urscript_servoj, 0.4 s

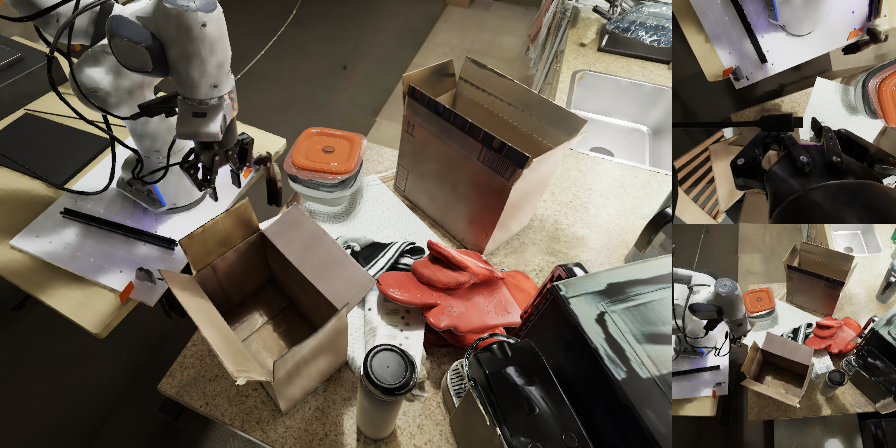R joints 2 -55 -27 -174 -29 118 22, 235 -104 258, -4 -6 -100, 36 93 -7, 49. Camera 652 -551 845, -25 59 -77, 92 39 0
servoj([0.0326, -0.9686, -0.4627, -3.0290, -0.4994, 2.0604, 0.3897])
rq_move(114)

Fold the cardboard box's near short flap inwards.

servoj([-0.0143, -0.9267, -0.6022, -2.9744, -0.5664, 2.0918, 0.3302])
rq_move(113)
